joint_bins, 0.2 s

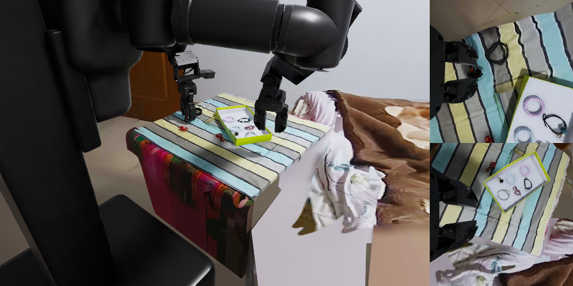R joints -85 -65 101 -108 -114 45 -34, 440 -257 117, 32 12 -94, 34 -94 0, 34. L joints -66 26 -78 -61 114 70 44, 453 158 20, 0 -1 -100, -35 -94 1, 33. Camera -368 -674 622, 65 54 -54, 64 -77 0

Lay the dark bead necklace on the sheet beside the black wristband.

128 128 128 128 128 128 128 108 129 128 127 128 125 126 126 154
